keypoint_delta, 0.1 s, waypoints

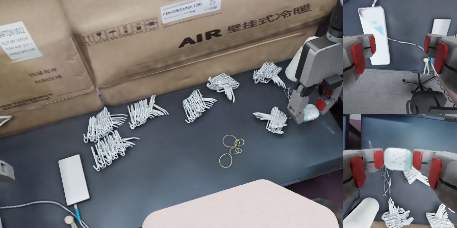R 396 793 349, 10 95 -29, -94 -1 -35, 55. L -449 724 134, 0 100 -1, 95 0 32, 105. Camera 897, 0 92 40, 100 0 0

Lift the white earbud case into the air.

R373487496471509506477500520 L500500500504500502496500498
